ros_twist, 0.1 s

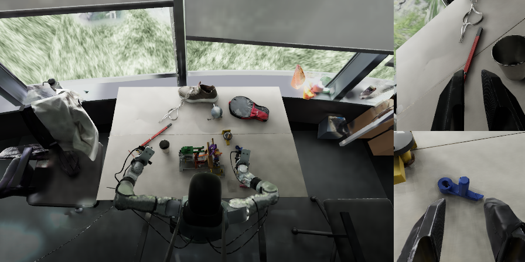R 356 -218 42, 86 -10 -49, -12 -99 -1, 36. L 303 297 155, 89 -15 -43, -36 -80 -48, 15. Camera -92 37 1154, 46 1 -89, 7 -100 2

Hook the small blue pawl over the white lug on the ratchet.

right_twist: {linear: {x: 0.042, y: -0.002, z: -0.021}, angular: {x: 0.11, y: -0.13, z: 0.11}}
right_gripper: {position: 0.034}
left_twist: {linear: {x: 0.000, y: 0.000, z: 0.000}, angular: {x: 0.00, y: 0.00, z: 0.00}}
left_gripper: {position: 0.015}
